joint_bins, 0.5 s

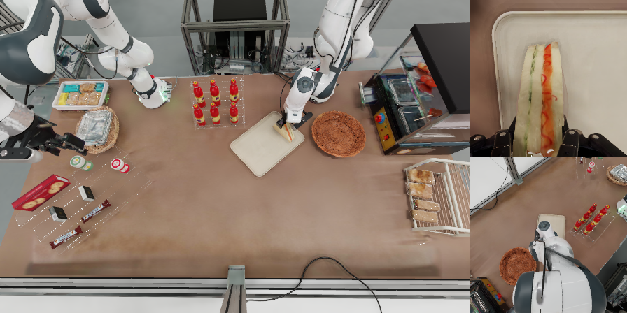R joints -10 -6 -36 -163 -22 156 -66, 250 -249 76, -7 -5 -100, 64 -77 0, 47. Camera 843 -492 1067, -37 -3 -93, 0 100 -3

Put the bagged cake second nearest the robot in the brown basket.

127 120 128 128 125 120 129 212
